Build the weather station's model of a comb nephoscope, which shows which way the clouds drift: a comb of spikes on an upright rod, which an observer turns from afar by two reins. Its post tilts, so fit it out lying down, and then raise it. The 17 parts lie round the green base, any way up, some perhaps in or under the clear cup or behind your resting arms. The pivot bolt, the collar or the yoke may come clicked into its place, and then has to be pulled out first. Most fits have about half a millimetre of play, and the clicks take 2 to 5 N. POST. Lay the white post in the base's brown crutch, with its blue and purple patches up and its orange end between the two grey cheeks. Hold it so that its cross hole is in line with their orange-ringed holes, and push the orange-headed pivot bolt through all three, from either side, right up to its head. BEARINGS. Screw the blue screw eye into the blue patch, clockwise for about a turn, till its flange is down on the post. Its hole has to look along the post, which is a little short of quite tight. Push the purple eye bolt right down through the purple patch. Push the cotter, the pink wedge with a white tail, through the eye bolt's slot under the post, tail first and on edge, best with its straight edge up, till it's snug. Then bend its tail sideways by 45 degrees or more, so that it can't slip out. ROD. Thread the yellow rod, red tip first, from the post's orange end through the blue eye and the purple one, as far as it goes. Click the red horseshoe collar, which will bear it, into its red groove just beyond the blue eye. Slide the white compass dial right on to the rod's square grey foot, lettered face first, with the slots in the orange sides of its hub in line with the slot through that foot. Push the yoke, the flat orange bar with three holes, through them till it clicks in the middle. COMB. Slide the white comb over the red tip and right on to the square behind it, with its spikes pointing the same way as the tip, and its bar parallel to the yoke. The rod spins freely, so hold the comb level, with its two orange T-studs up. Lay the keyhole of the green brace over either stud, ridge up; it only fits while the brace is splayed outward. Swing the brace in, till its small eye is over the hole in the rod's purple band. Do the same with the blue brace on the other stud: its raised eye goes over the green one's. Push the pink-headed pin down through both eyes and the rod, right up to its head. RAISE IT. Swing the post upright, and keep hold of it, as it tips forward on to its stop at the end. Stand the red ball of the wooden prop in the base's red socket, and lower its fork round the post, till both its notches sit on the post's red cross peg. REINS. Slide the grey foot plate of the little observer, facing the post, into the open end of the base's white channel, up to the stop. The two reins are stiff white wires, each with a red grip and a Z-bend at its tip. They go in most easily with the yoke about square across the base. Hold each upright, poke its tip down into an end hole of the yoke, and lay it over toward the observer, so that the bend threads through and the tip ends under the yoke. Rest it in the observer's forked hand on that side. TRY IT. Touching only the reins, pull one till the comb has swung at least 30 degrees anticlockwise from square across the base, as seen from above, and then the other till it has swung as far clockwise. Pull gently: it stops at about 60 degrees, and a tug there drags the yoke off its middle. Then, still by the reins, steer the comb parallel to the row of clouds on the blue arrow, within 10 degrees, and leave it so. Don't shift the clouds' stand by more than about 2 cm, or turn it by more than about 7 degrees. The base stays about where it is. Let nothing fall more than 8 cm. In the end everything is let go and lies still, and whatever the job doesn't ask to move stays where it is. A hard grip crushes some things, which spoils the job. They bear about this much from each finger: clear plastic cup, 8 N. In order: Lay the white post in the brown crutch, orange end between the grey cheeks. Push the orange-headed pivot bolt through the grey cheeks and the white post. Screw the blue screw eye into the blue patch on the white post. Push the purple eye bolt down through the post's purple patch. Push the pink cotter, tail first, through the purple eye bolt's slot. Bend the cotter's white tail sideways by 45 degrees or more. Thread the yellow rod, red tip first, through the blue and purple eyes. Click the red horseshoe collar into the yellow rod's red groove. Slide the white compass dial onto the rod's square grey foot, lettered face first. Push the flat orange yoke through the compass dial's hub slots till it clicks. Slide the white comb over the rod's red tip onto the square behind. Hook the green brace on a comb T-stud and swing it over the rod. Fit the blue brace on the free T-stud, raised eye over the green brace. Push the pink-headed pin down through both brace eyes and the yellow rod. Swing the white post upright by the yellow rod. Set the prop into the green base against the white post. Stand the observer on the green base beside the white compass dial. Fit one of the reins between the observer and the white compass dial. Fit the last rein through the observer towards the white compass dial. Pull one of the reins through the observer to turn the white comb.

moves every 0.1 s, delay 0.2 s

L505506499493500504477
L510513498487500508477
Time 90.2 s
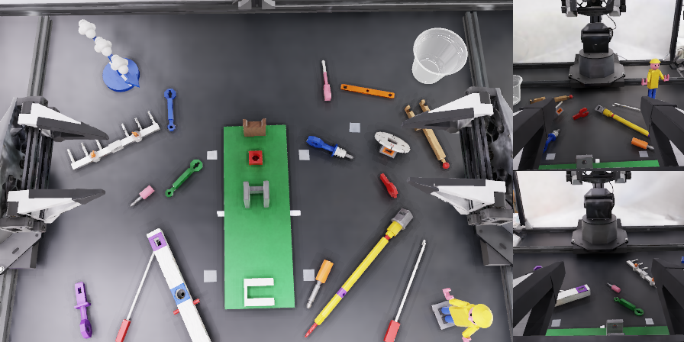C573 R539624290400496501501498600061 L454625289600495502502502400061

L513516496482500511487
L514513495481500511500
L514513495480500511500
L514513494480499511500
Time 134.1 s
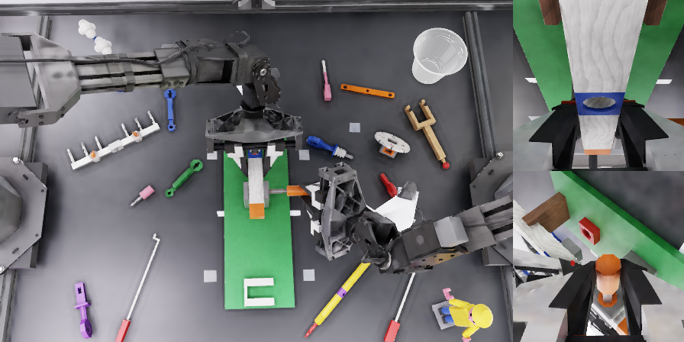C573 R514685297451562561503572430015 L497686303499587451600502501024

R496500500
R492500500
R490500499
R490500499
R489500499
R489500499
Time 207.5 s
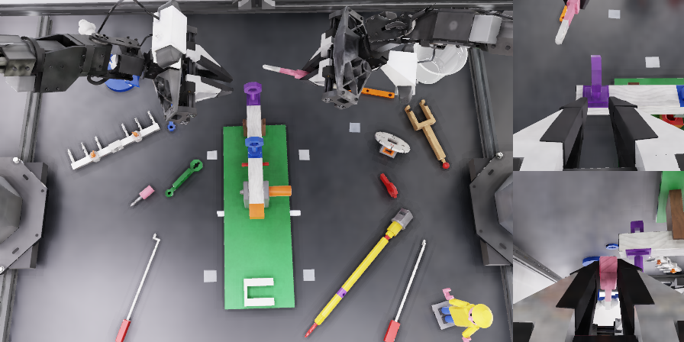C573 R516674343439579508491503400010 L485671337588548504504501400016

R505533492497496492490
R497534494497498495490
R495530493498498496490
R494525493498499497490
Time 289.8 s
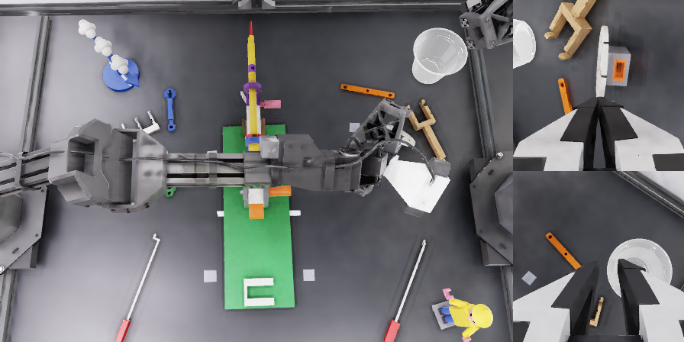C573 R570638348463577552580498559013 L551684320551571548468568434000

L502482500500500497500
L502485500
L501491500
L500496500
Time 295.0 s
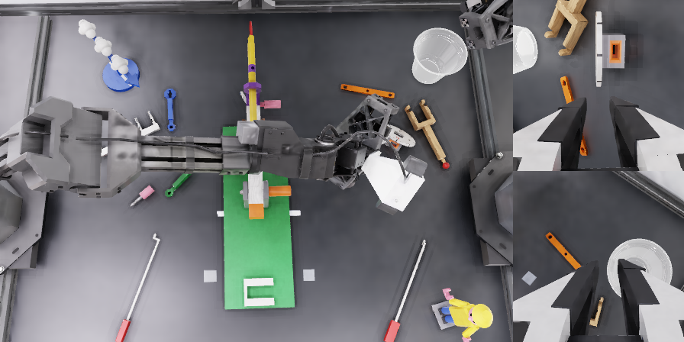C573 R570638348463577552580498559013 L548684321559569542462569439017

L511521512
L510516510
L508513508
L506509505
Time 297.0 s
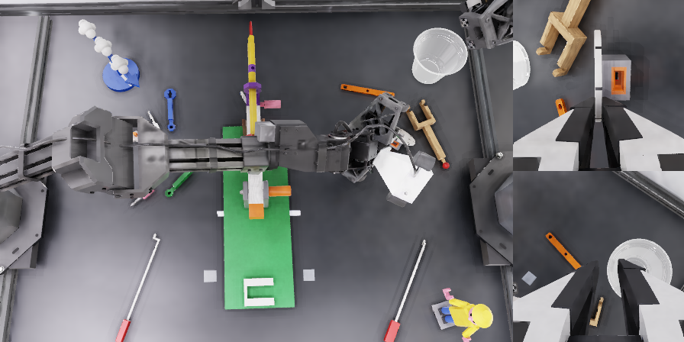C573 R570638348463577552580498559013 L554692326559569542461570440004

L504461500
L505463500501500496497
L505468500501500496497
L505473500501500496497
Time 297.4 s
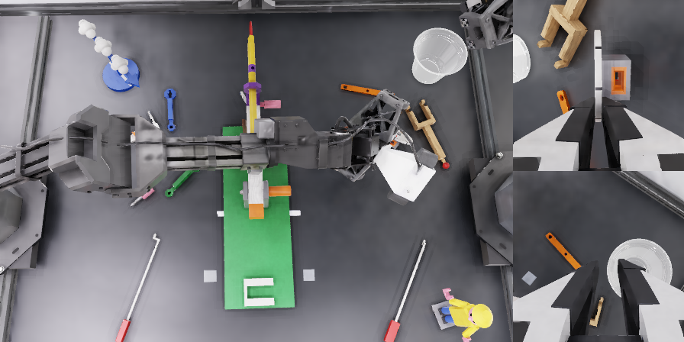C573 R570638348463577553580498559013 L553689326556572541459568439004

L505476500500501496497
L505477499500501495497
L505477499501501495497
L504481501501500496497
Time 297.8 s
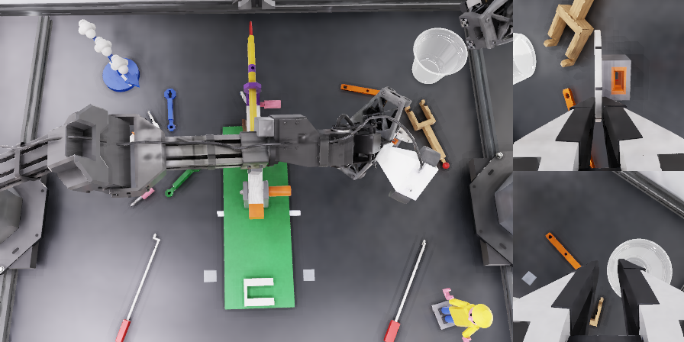C573 R570638348463577553580498559013 L553687326556571541459568439004

L501492500
L501496500
L501497500
L501498498
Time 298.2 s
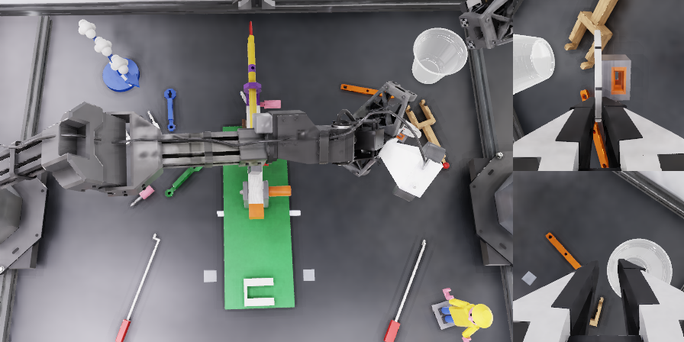C573 R570638348463577553580498559013 L554682326559569542461570440004

L500498499
L500498499
hold
L500503499
L500503499
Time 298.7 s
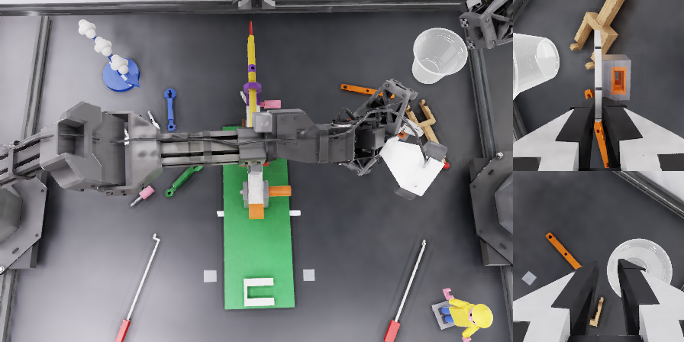C573 R570638348463577553580498559013 L554681326560568542462570439004

L500503499
L500503500
L499503500
L491495492495501496497
L483488485489501491497
L479478479486502486497
L477476477484502485497
L474480477484502485497
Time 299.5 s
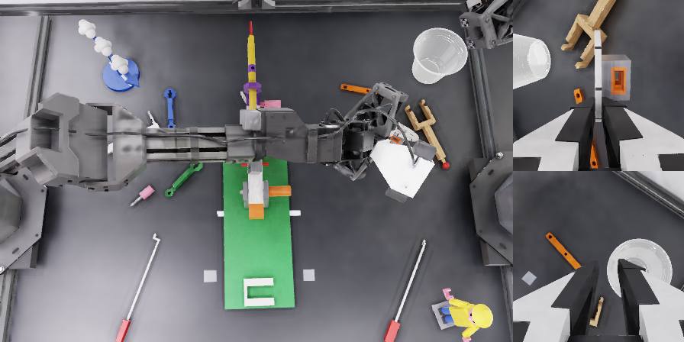C573 R570638348463577553580498559014 L551679322564568536466567434004

L472482478483502486497
L472483478483502486497
L472483479483501486497
L472484478483501486497
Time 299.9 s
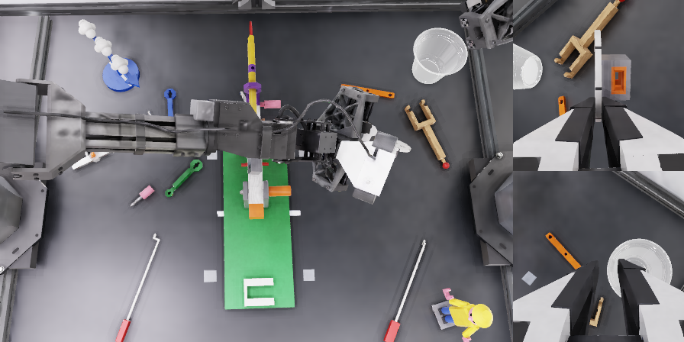C573 R570638348463577553580498559014 L542671314577560521476559423004

L471486477483502486497
L472485477483502486497
L472487476483502487497
L471489476484503487497
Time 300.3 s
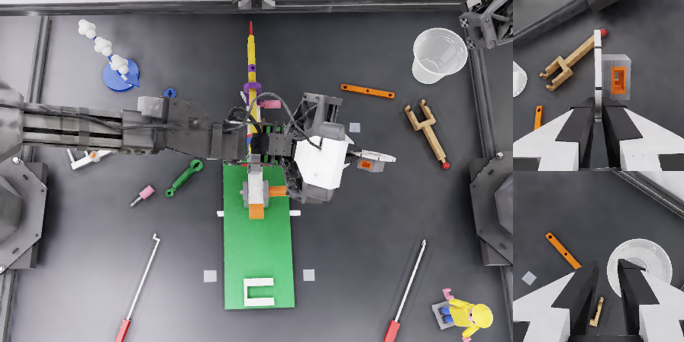C573 R570638348463577553580498559014 L532663305588547509485544412004

L470492477484502487497
L466499480484501487497
L463506481484500487497
L473509486488500492497
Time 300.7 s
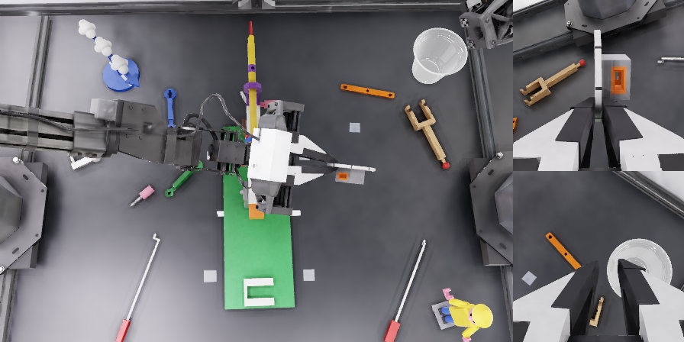C573 R570638348463577553580498559014 L522657298595531499490529405004

L473516492491499494497
L468525496492497494497
L463530498491496493497
L475523498495498496497
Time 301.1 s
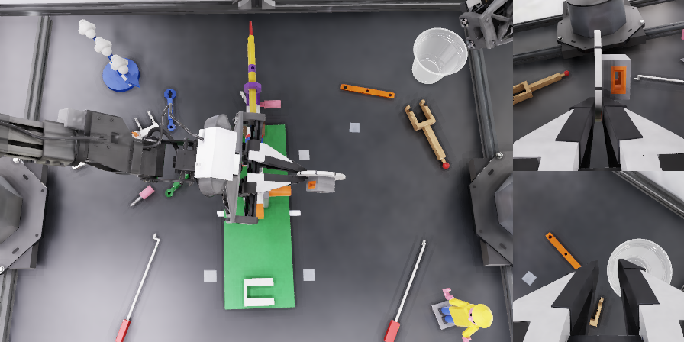C573 R570638348463577553580498559014 L512657294598518497494515401004

L475526499496498498497
L470531500495497497497
L465535500494496496497
L472542501495497499497
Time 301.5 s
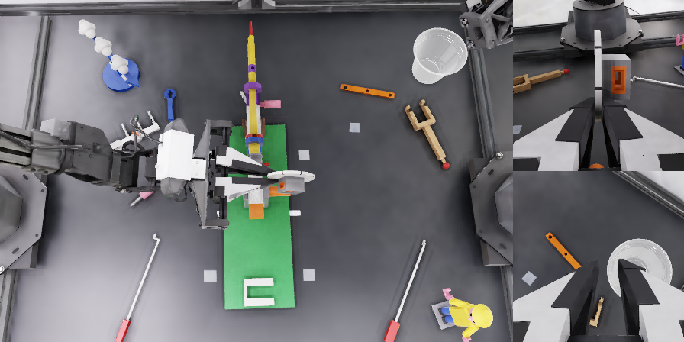C573 R570638348463577553580498559014 L502660294600507499499508400004

L481543499497498501497
L487542499498499503497
L489538498498499503497
L490534498499500504497
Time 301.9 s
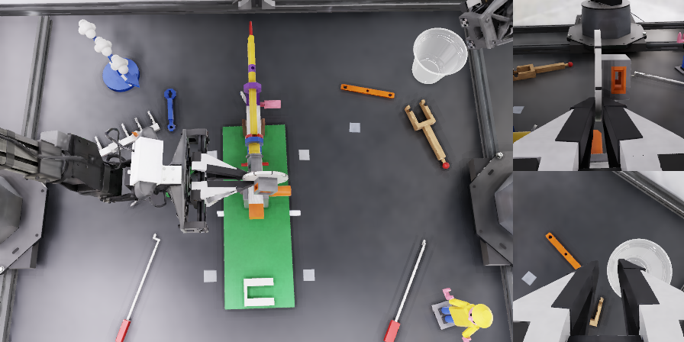C573 R570638348463577553580498559014 L495667295600500503503502400004

L491529497499500505497
L492527500499500505497
L494525504500500505497
L494524506500500505497
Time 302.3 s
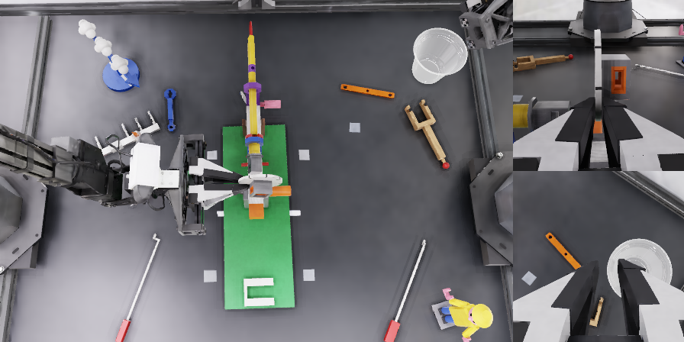C573 R570638348463577553580498559014 L494672295600499504504501400004

L494524509500500505497
L494523510500499505497
L495521508500499505497
L496520505500499505497
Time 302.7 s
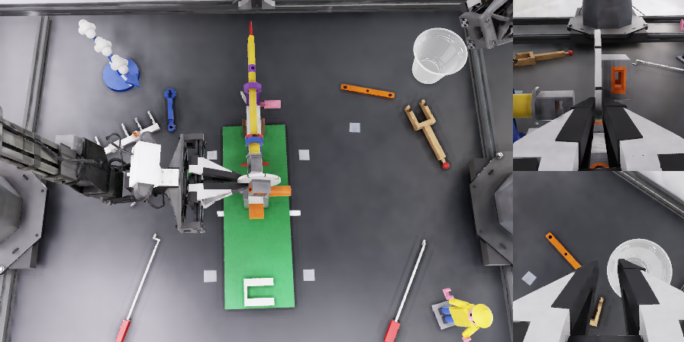C573 R570638348463577553580498559014 L493674297600499503503501400004

L496519503499499504497
L496517502499500504497
L496517502500500504497
L497517502500499504497
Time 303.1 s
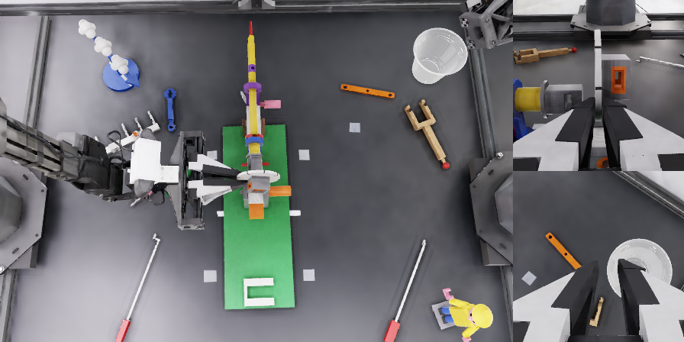C573 R570638348463577553580498559014 L493675298600499503503501400004

L497517502500499504497
L497512501500499503497
L498508500
L498505500
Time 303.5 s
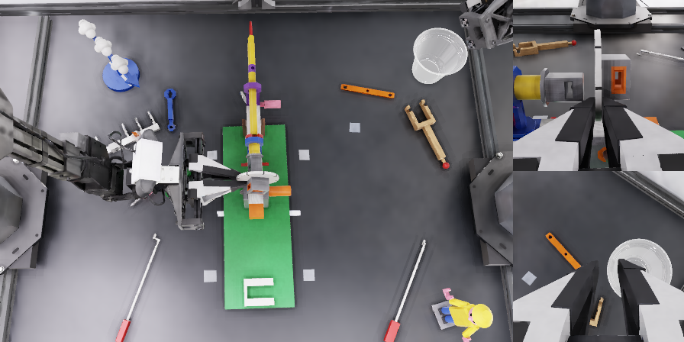C573 R570638348463577553580498559014 L492678298600501503503501400004

L498503499
L499502499
hold
hold
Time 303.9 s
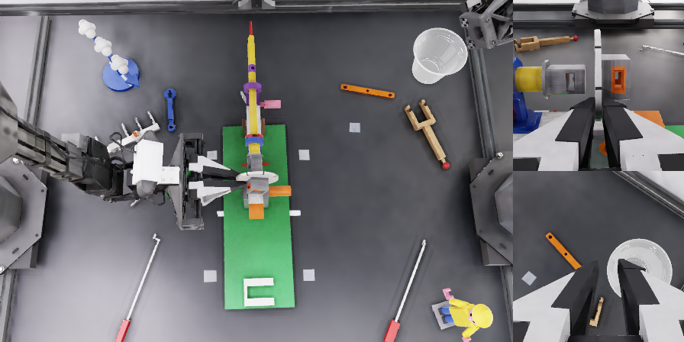C573 R570638348463577553580498559014 L492679298600502504504501400004

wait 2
L498500502
L498500505500500498497
L499500505
L500501506
L500500504
L500500503
L499499503
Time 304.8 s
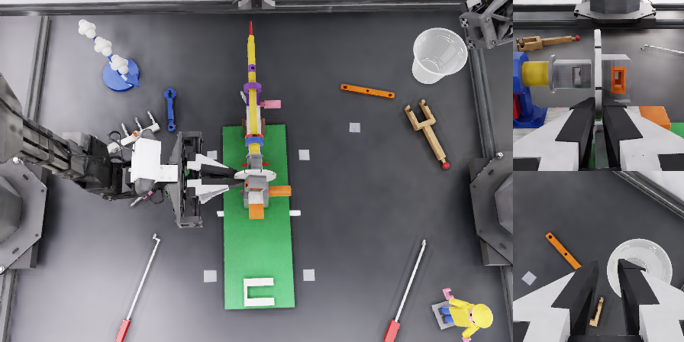C573 R570638348463577553580498559014 L491679299600501504504501400004

L499498502
L500497503
L501496502
L502497503
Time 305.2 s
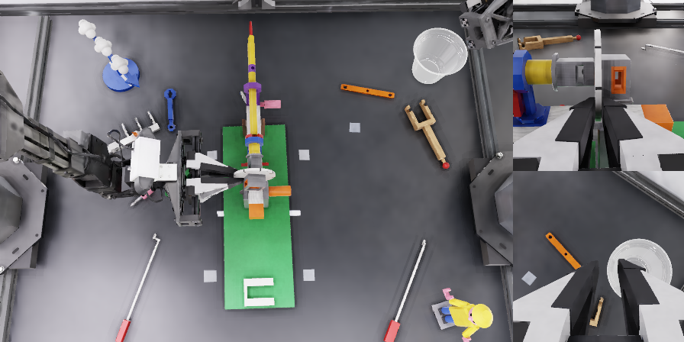C573 R570638348463577553580498559014 L491680300600501504504501400004

L503497503
L502497503
L502498504
L502497505
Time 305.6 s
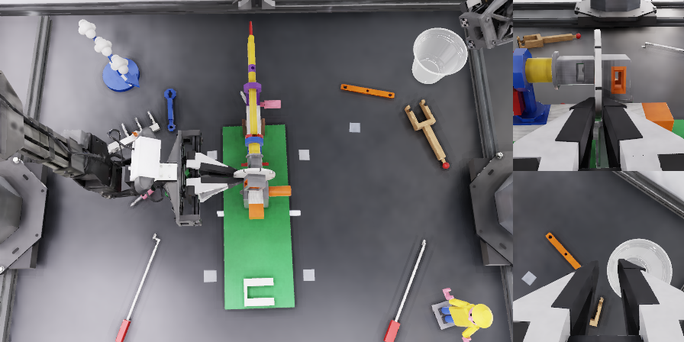C573 R570638348463577553580498559014 L491680300600502503503501400004

L501496506
L501497506
L502496505
L502497505
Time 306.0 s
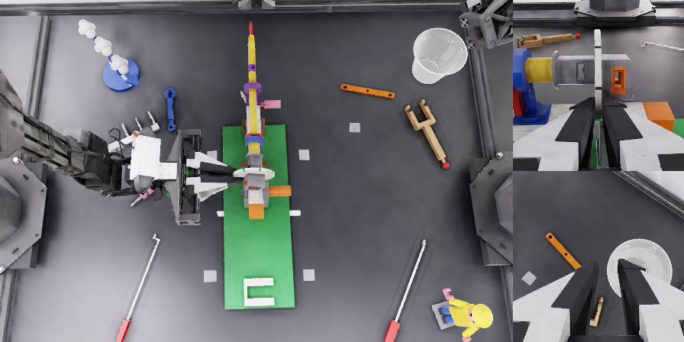C573 R570638348463577553580498559014 L491680300600502503503501400004

L502496505
L502496505
L502497505
L501497504
L502497504
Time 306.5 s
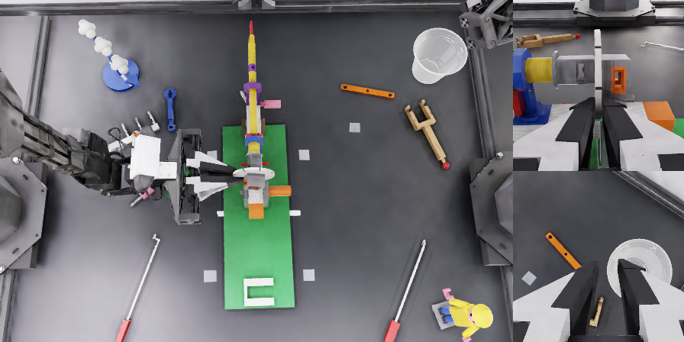C573 R570638348463577553580498559014 L491680300600502502502501400004

L501498504
L501498504
L500499503
L500498503
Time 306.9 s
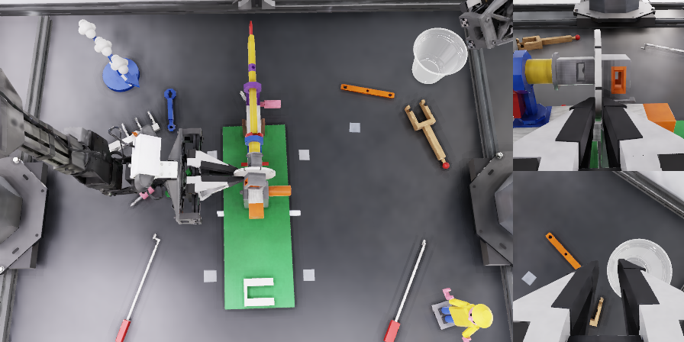C573 R570638348463577553580498559014 L491680300600501502502501400004

L500498503
L500498503
L500498503
L500499503
L500499503
L500499503
L500499502
L500499502
L500498499
L500498497501499498497
L500498497
L500499497
L500502495
L500502487501503500497
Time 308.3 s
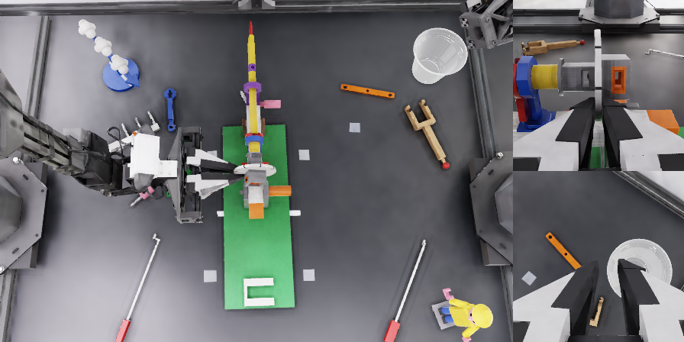C573 R570638348463577553580498559014 L491678302600499506506501400004

L501502486501504500497
L501502485501504500497
L501502486501504500497
L500502488501504500497
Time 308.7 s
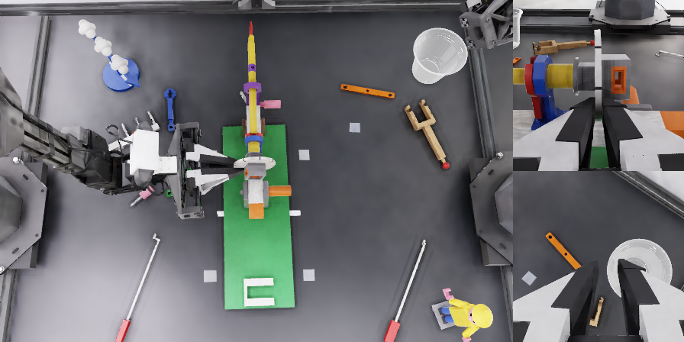C573 R570638348463577553580498559014 L491678304600499508508501400004

L500502490500503500497
L500503491500503501497
L500502493
L500502497
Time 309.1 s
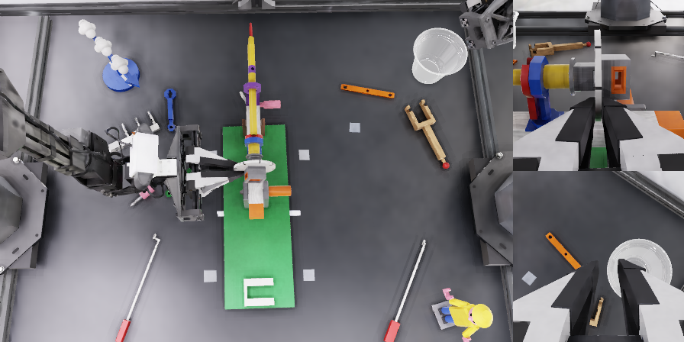C573 R570638348463577553580498559014 L491678302600498506506501400004

L499502500
L499502502
L499502502
L499502502
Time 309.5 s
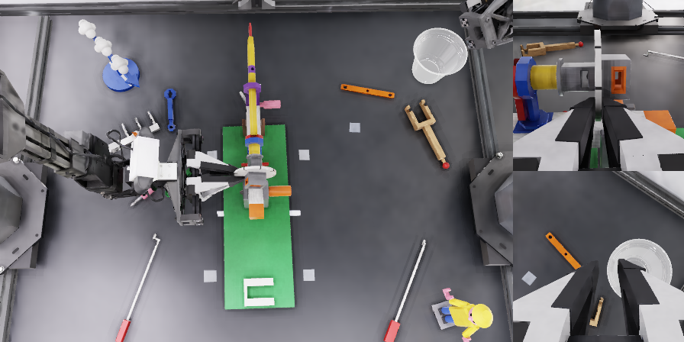C573 R570638348463577553580498559014 L492679300600499504504501400004

L499501503
L499501502
hold
L499501502
hold
L500501502500499499497
L501502504500499498497
L500501504
L499501504
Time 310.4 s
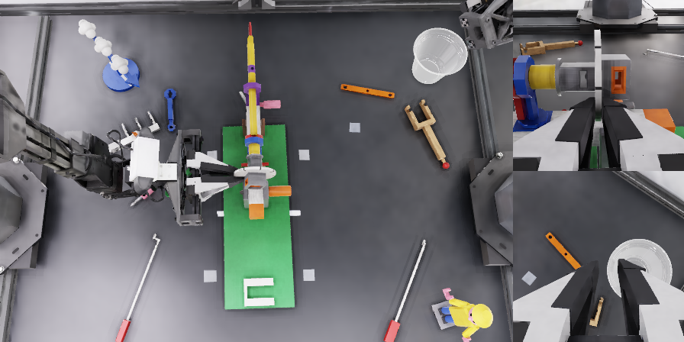C573 R570638348463577553580498559014 L491679300600499504504501400004

L500500505
L500499504500498499497
L501499504
L502498504
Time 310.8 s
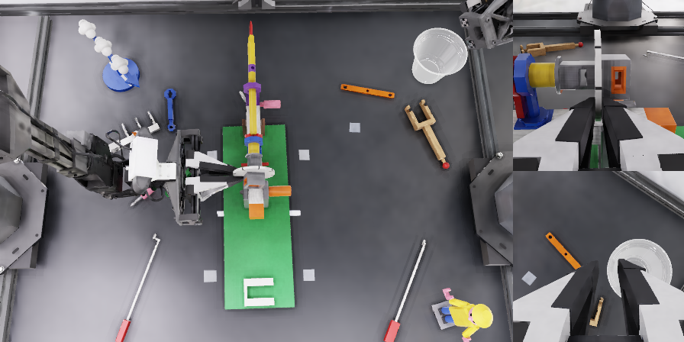C573 R570638348463577553580498559014 L491679301600497504504501400004

L502500504
L502501504
L501501504
L500501504
L500500504
L500499504
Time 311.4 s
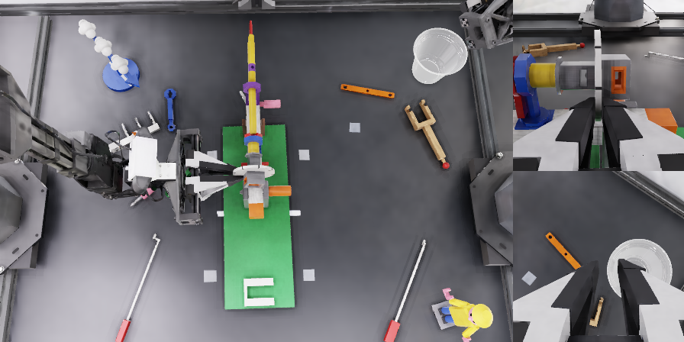C573 R570638348463577553580498559014 L491679301600497505505501400004

L501499504
L502499504
L502499504
L501500505
L501500505
L501500505
L501500505
L501500504
L501500505
L501500505
L501500504
L501500504
L500500503
L501499496
L501500494
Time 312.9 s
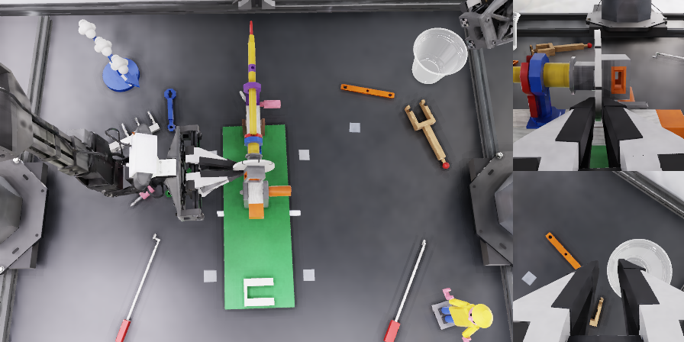C573 R570638348463577553580498559014 L491679303600497507507501400004

L501500495
L501500496
L500500495500502500497
L500500494
L501500496
L500500497
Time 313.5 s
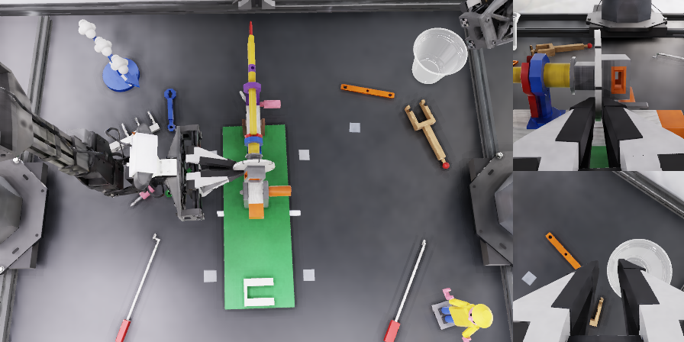C573 R570638348463577553580498559014 L491679303600497507507501400004

hold
hold
L500500503500501500497
L499500507
L499500511
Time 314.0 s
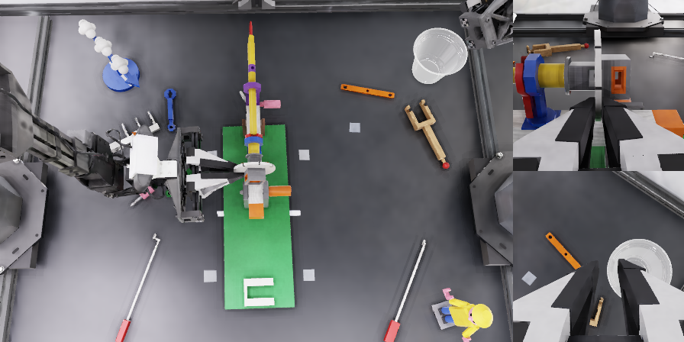C573 R570638348463577553580498559014 L491679302600497505506501400004

L499500515
L500500511
L500500511
L500500511
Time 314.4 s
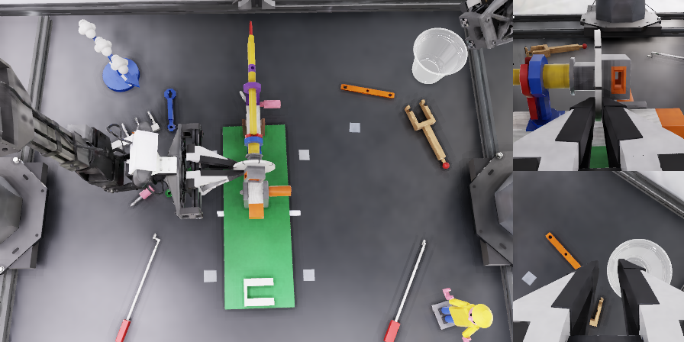C573 R570638348463577553580498559014 L491679303600497504504502400004

L499501511
L499500510
L499500508
L500500507
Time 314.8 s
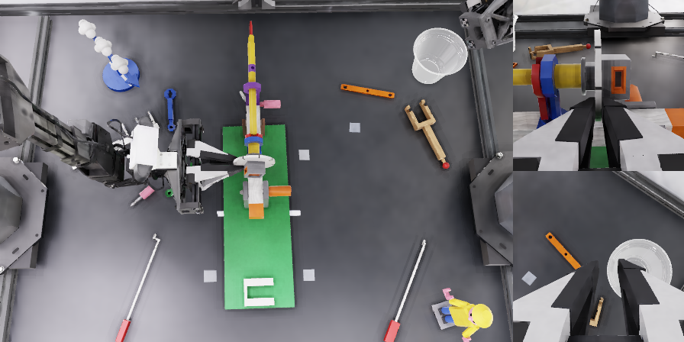C573 R570638348463577553580498559014 L491679305600497504504502400004

L500500507
L500500505
L499500504
L499500504
